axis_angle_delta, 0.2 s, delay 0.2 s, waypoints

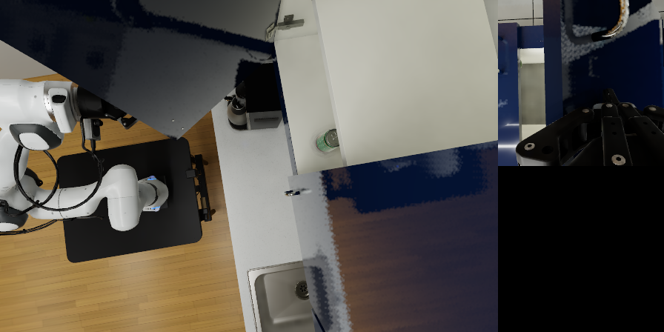R 297 211 784, 93 -5 -36, 6 100 2, 0. Camera 492 -24 1394, 1 7 -100, 99 -16 0

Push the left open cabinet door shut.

position: 5.3 -6.1 0.0; rotation: -0.84 -0.54 -0.09 1.3
